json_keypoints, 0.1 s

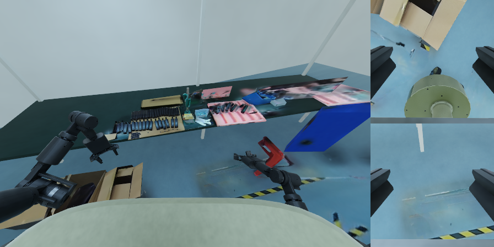R 608 -411 50, 76 1 -65, 2 -100 1, 78. L 527 479 138, 0 1 -100, 63 -78 0, 78. Base. Camera 116 -1 820, 73 0 -68, 0 -100 0
{"right": {"points": [516.9, -412.0, 128.8, 606.5, -362.0, 49.7, 608.9, -459.6, 50.9]}, "left": {"points": [526.9, 478.2, 257.8, 558.0, 441.0, 137.6, 496.4, 516.7, 137.9]}, "base": [0.0, 0.0, 0.000]}

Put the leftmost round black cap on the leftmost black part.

{"right": {"points": [516.9, -412.1, 128.8, 606.7, -362.1, 49.9, 609.0, -459.6, 51.0]}, "left": {"points": [526.9, 478.2, 257.8, 558.2, 441.2, 137.7, 496.5, 516.9, 138.0]}, "base": [9.3, 3.8, -0.019]}
